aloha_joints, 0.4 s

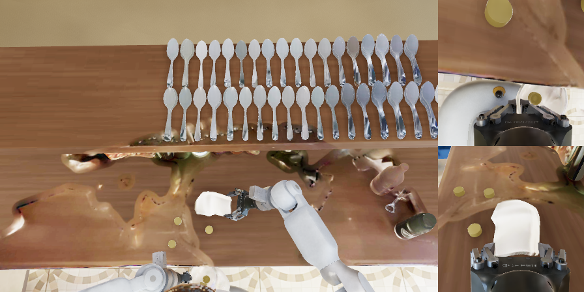R joints -54 55 0 92 -5 -21 -63, 418 -77 32, 13 67 -73, 98 -18 1, 75. L joints 63 -38 38 -116 -105 13 -47, 172 67 -68, 10 -35 -93, 6 -93 35, 8. Camera 40 -43 1380, 43 -2 -91, -5 -100 0
[1.101, -0.666, 0.668, -2.021, -1.830, 0.220, -0.818, 0.08, -0.945, 0.964, -0.002, 1.600, -0.096, -0.361, -1.093, 0.74]

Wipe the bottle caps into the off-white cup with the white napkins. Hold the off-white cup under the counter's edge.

[1.106, -0.662, 0.669, -2.017, -1.817, 0.215, -0.799, 0.00, -1.079, 0.935, 0.003, 1.683, -0.101, -0.347, -1.025, 0.34]
